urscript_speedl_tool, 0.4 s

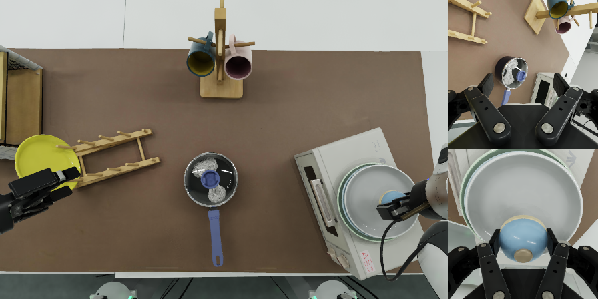R 405 582 -59, 8 98 -16, 92 -1 39, 64. L -303 504 -5, 58 71 40, 58 -70 41, 87. Camera 864, 1 99 12, 100 -1 0

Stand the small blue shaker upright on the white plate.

speedl(in_tool([0.000, 0.000, 0.000, 0.00, 0.00, 0.00]), a=5) # right
rq_move(184) # right
speedl(in_tool([0.000, 0.000, 0.000, 0.00, 0.00, 0.00]), a=5) # left
rq_move(0) # left
